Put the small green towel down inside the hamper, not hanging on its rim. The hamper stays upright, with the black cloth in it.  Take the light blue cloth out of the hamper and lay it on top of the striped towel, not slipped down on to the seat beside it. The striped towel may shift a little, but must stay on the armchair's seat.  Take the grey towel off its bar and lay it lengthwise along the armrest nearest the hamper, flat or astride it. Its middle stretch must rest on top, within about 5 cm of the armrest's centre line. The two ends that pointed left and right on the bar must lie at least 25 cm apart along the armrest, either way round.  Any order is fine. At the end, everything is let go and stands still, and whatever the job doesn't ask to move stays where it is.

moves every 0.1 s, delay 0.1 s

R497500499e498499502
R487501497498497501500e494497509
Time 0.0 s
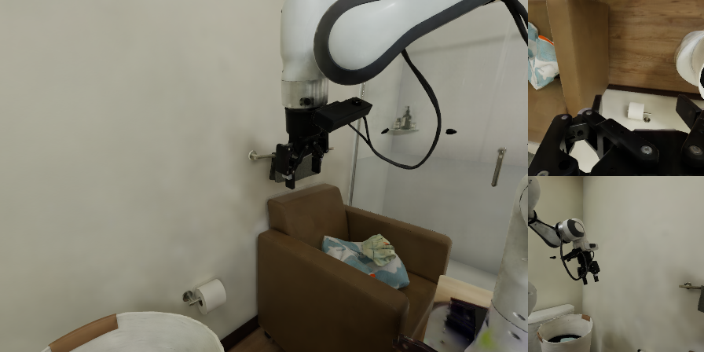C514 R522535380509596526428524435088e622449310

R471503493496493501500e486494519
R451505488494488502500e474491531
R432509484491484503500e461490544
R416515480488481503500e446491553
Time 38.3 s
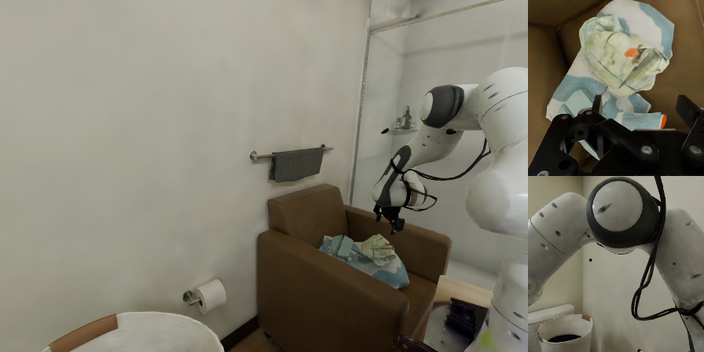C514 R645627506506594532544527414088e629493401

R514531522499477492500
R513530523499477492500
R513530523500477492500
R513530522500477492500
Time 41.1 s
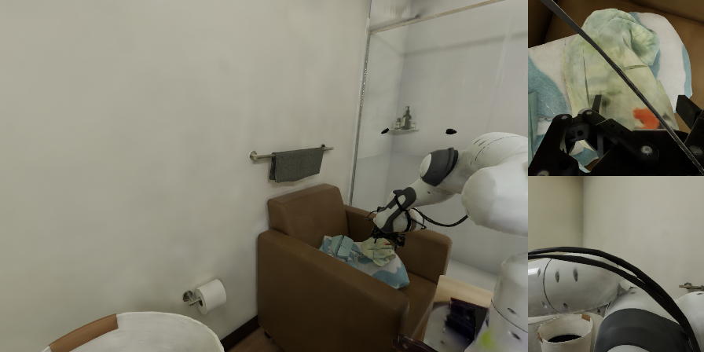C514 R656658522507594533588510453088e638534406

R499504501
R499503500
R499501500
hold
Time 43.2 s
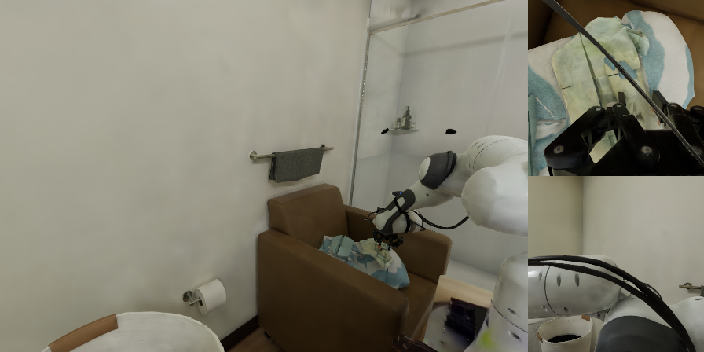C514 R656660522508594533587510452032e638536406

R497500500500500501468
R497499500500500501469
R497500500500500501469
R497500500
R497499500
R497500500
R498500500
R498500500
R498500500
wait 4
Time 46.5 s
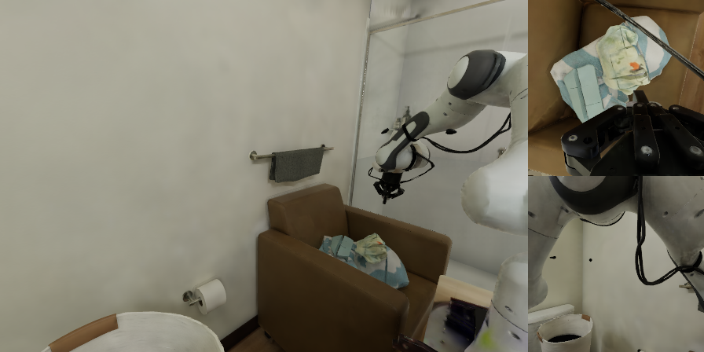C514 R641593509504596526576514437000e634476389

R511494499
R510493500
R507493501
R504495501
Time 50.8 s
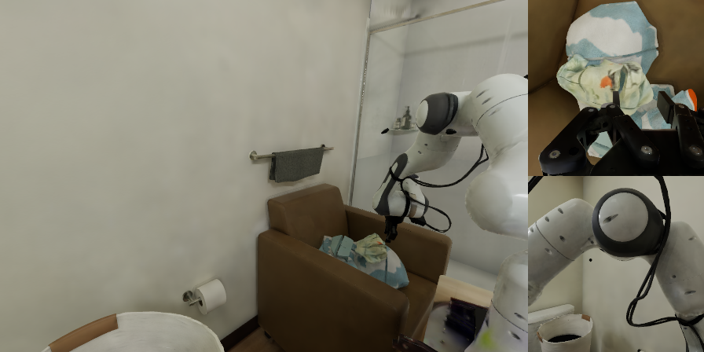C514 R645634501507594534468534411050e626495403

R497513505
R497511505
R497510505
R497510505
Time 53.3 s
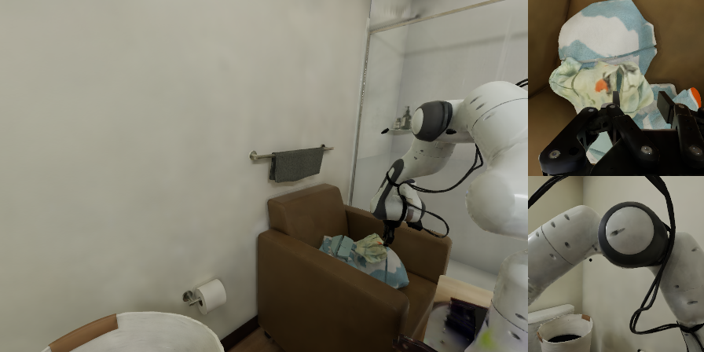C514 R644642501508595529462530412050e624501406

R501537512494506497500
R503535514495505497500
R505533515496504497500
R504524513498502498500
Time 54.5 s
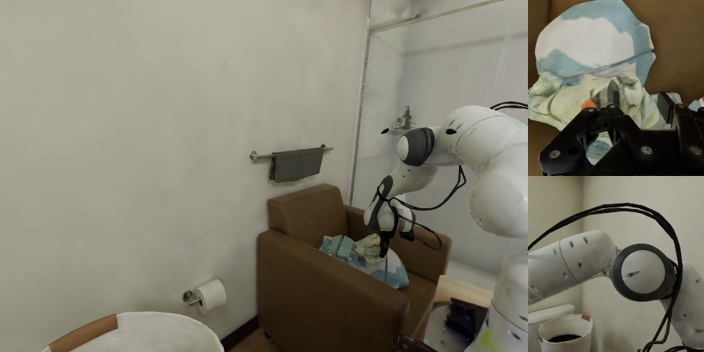C514 R644656505510596525458527413050e621516410

R505514507
R504512506
R504509505
R503507505
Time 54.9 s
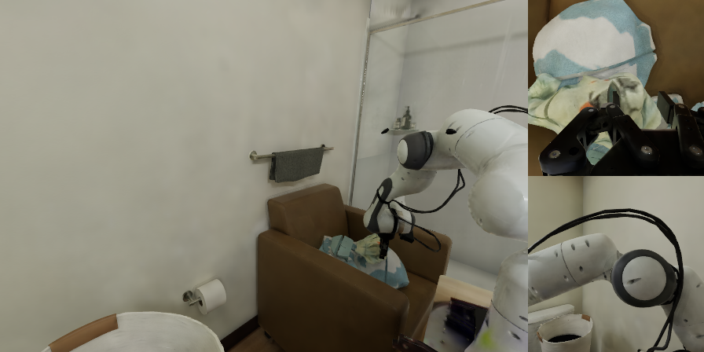C514 R645658505510596525458527413050e621518410

R503506504
R503506504
R503505504
R502504503
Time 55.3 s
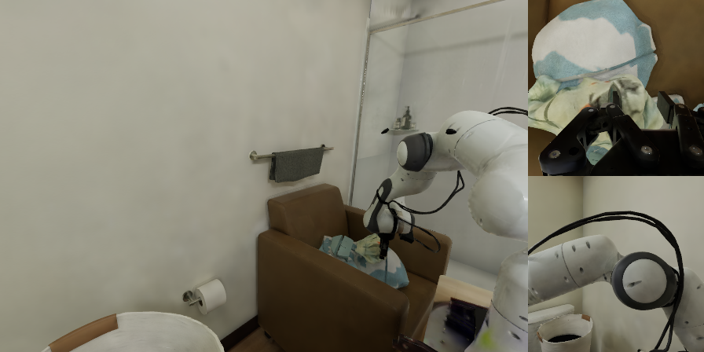C514 R645659506510597524458526413050e621519410

R500503502
R500501502
R500500501
hold
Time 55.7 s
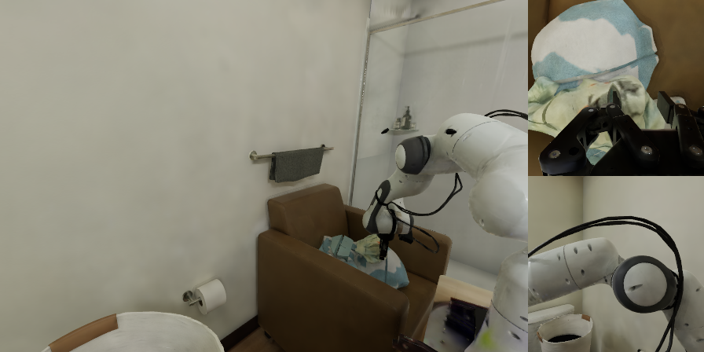C514 R645660506511596524458526413050e620521410

hold
hold
hold
hold
R500499499499500500460
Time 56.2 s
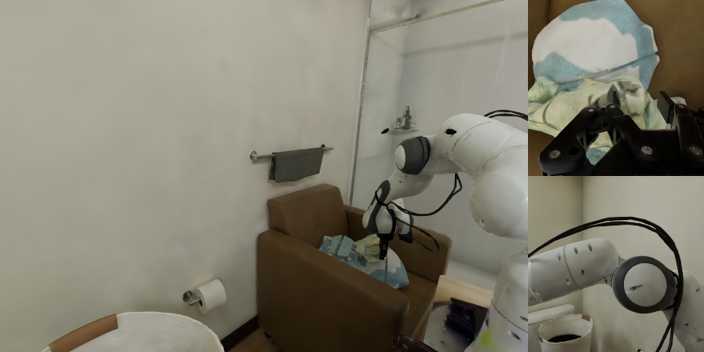C514 R645660507511596524458526413050e620521410

R500499499500500500460
R500500499499500500460
R499501497499500500463
R499501497499500500465
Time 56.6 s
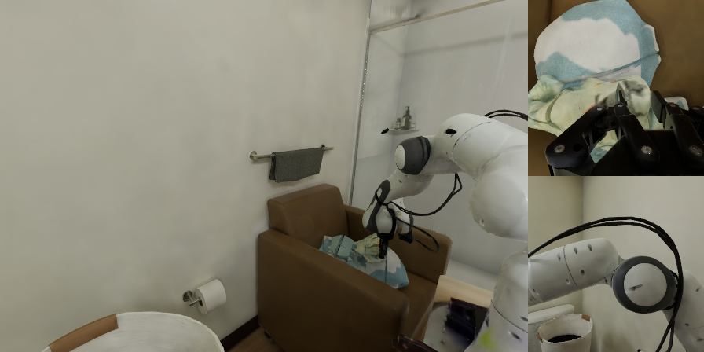C514 R646659507512596524458527413035e620521410

R499501497499500500465
R499501498499500500465
R499500498
hold
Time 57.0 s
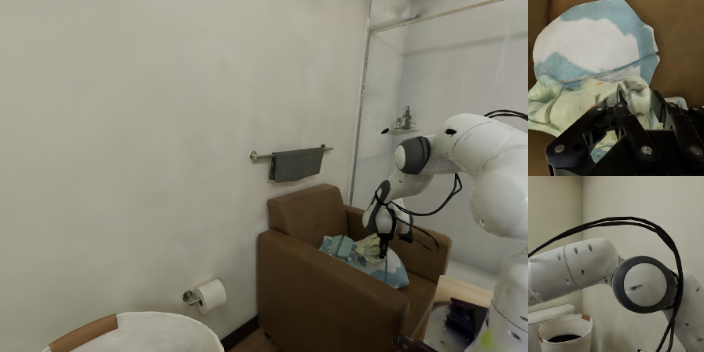C514 R646660507511597523458526413035e620521410

hold
hold
hold
hold
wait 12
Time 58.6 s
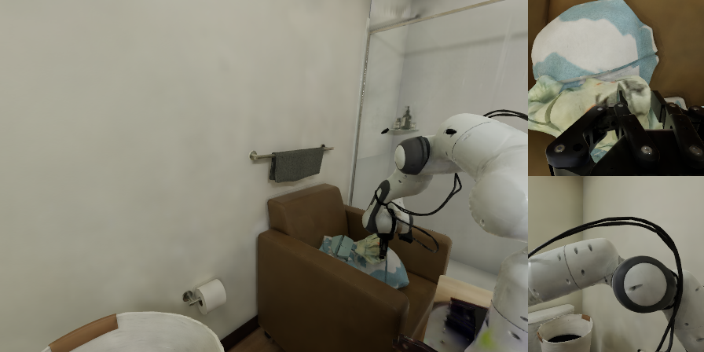C514 R645660506512597523458526413035e620521410

hold
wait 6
R499488501
R498476503
R496464504
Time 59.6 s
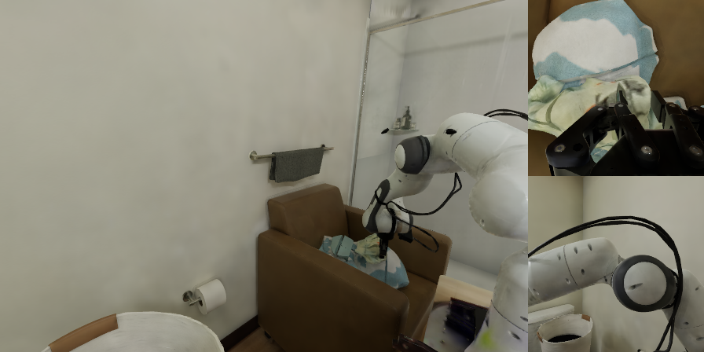C514 R645657507511597523458526413034e619518410

R496456505
R497465502
R499478499
R501490497
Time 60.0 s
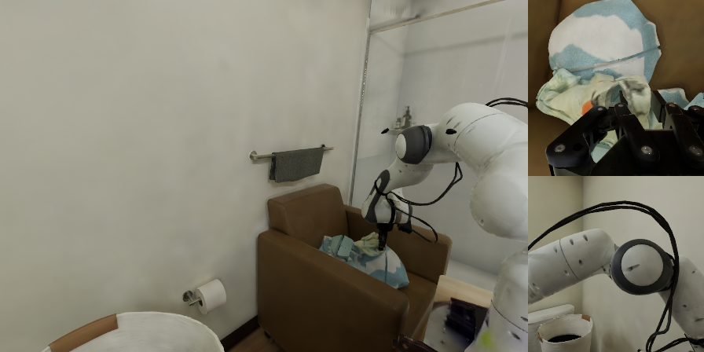C514 R644648509511597523458526413034e619513409

R502498497
R503500499
R503499501
R502498502
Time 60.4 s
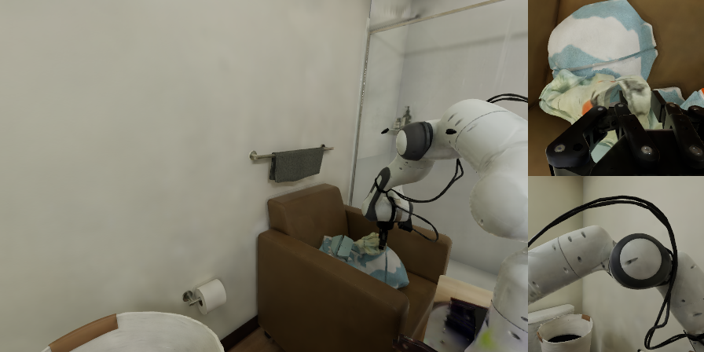C514 R644648507511597522458525413034e618511409

R501498503
R500499503
R500499502
R500500502
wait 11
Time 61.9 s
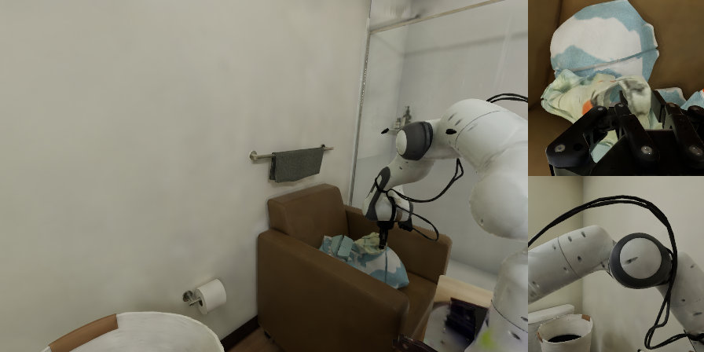C514 R644647508511597523458526413034e618510409

R498478504
R497455507
R493434507
R490421501499499501490
R484418489496498502490
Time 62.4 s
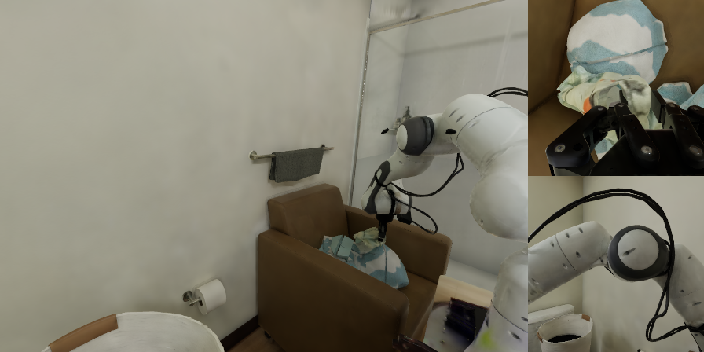C514 R643634514512596527458529414034e617503407

R481419479495497503490
R477422470494496503490
R474425464494494504490
R471427460494493504490
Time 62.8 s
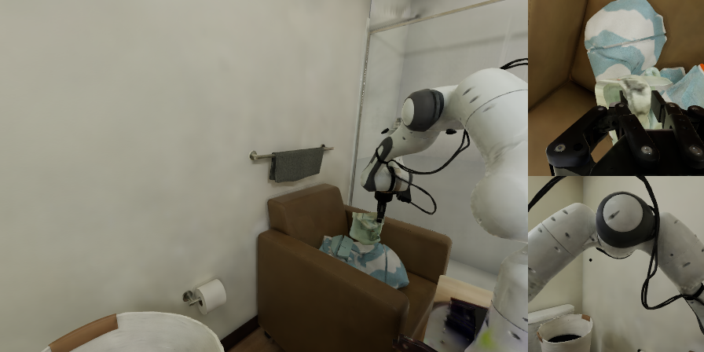C514 R639610513510596526458528413034e615487400

R469428459494492504490
R468428459495491504490
R468428459495490504490
R477449465495492503490
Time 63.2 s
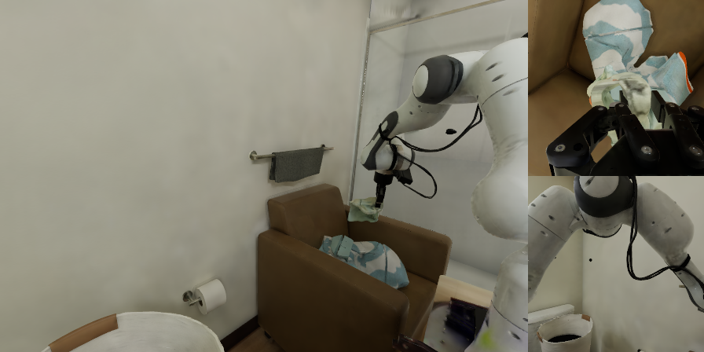C514 R631589506505597524462524411033e614473390

R485470472496494502490
R493489479497495502490
R496500485497496501490
R497503489497496501490
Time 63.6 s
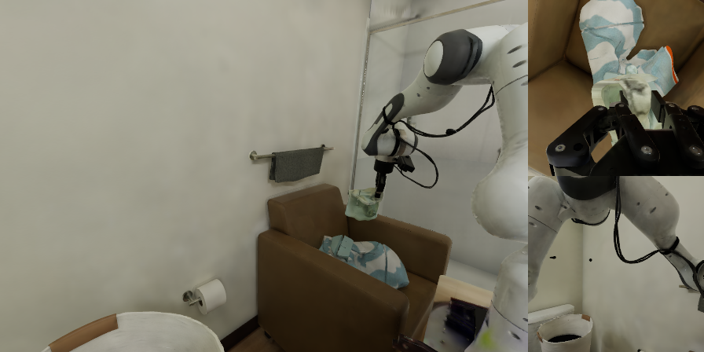C514 R628582502503597523463522410033e613466383

R497501491498496501490
R498499494498497501490
R499497495
R500496497
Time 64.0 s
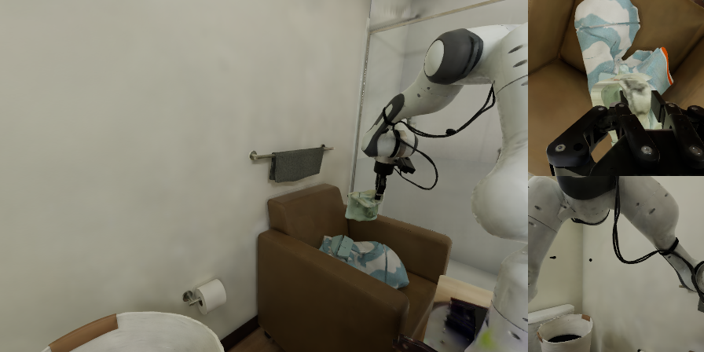C514 R627582500502598521466520408033e614465383

R500497498
hold
hold
hold
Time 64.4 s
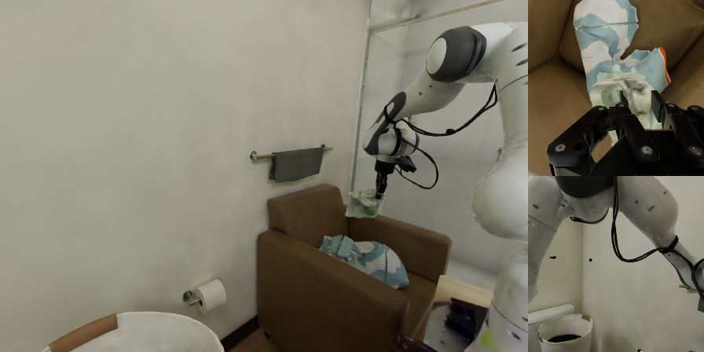C514 R627582499502598521466520408033e614465382

hold
hold
hold
hold
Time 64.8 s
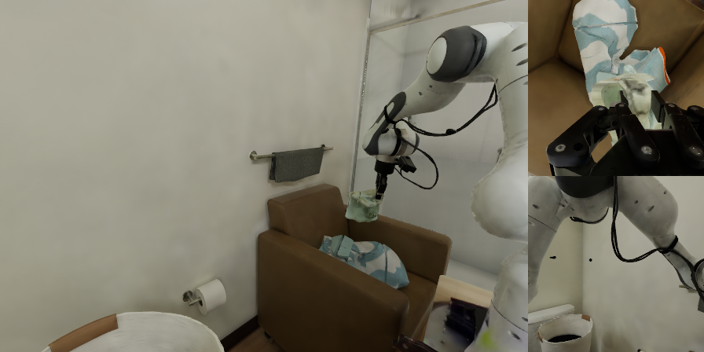C514 R627582499502598520466520408033e614465382

hold
hold
hold
hold
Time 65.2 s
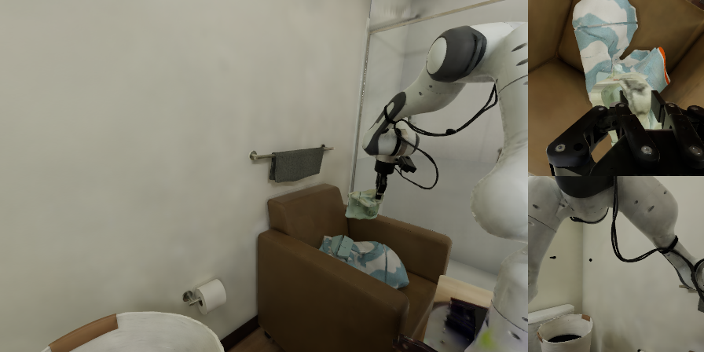C514 R627582499502598520466520408033e614465382

hold
hold
hold
hold
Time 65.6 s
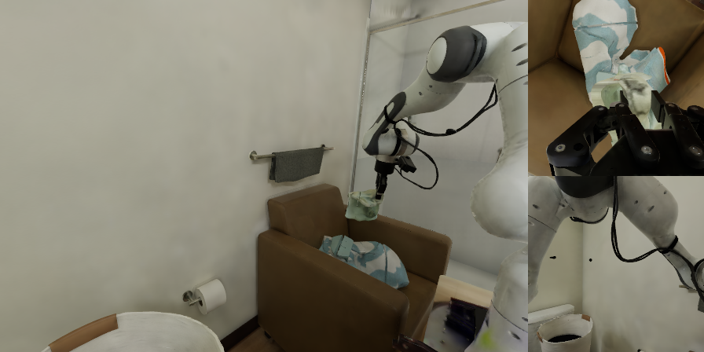C514 R627582499502598520466520408033e614465382

hold
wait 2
R495500502500499500490e498501501
R479499504500497500490e493501501
R454498506500494500490e486501501
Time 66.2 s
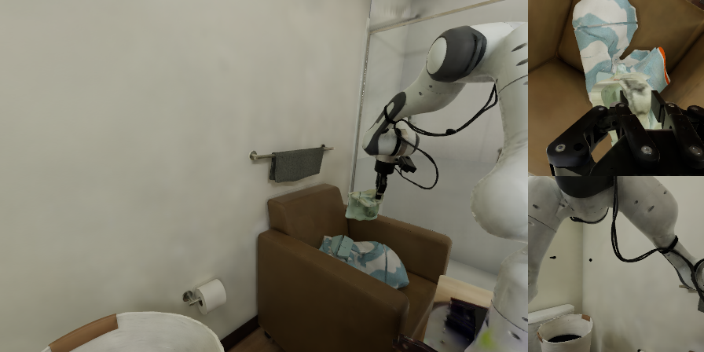C514 R625582499501598520467520408033e612465382

R423496506500489500490e476501501
R392494504500485500490e467501499
R367491498499482500490e459500497
R400492496499487500490e469500497
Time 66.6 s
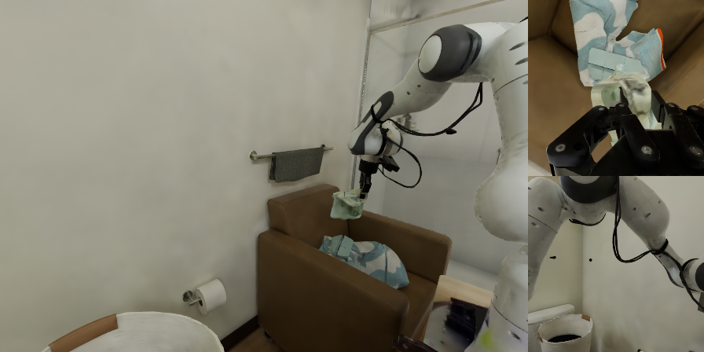C514 R593581500497598521482520404033e605465382

R389491487498486500490e466500494
R376490475498483499490e462500490
R346488457498478499490e453500484
R379490463498483499490e463500486
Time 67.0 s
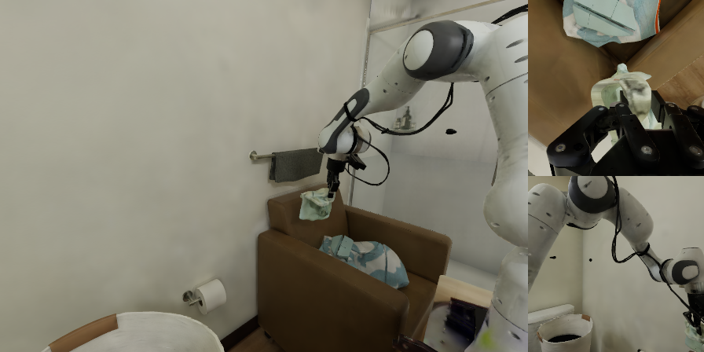C514 R554579492492598519500519402033e593465379

R368489447498481498490e460499481
R364487429498478498490e459499476
R401489445499484498490e470499481
R384487423499481498490e465499474
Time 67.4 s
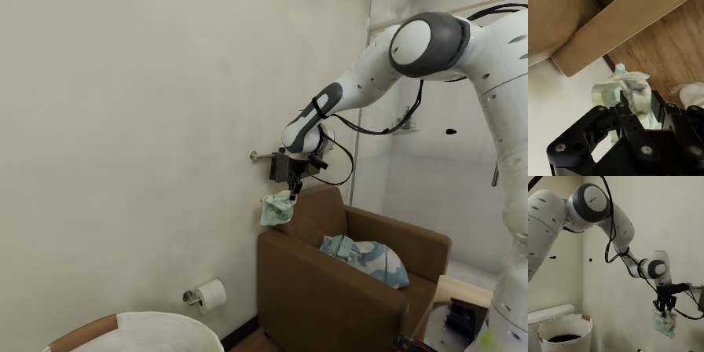C514 R517577475488598515519517403033e582465373

R377486401499478497490e463499467
R409488422499483497490e473499474
R399487399499480497490e470499467
R401486382500478497490e471499462
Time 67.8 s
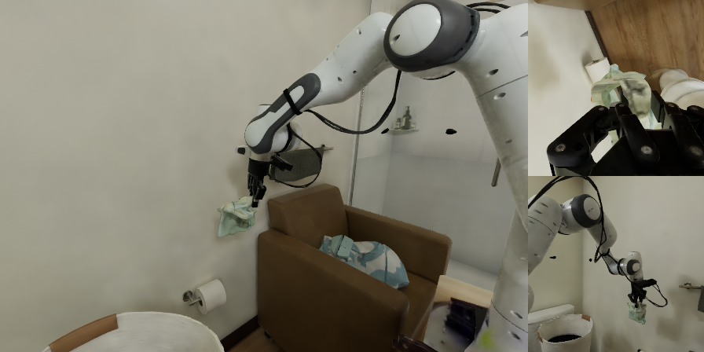C514 R483575447485598510538515409033e572465364

R430489410501483497490e479499471
R426487390501482497490e479499465
R432487377501480496490e480499461
R453489408501485496490e486499471
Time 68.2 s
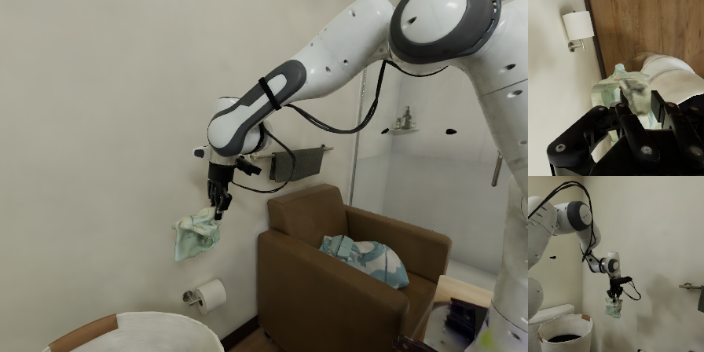C514 R457573411484599506557514419032e565465354

R453488393501484497490e486499466
R460488388502483497490e489499464
R463487378502482497490e490499462
R470487377502482497490e492499461
